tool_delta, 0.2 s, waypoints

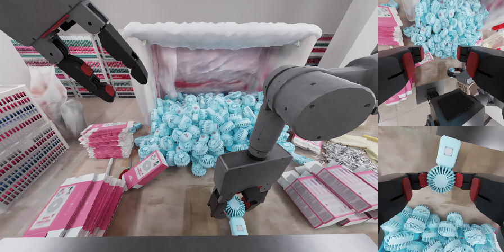R 162 514 207, 1 100 0, -98 1 -22, 48. L -192 128 388, 42 85 31, 90 -43 -4, 106. Base. Head 0 35. Camera 556, 0 58 82, 100 0 0

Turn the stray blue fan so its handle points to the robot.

R501501500500500500489 L500500500500500500500 B500500500 E500499
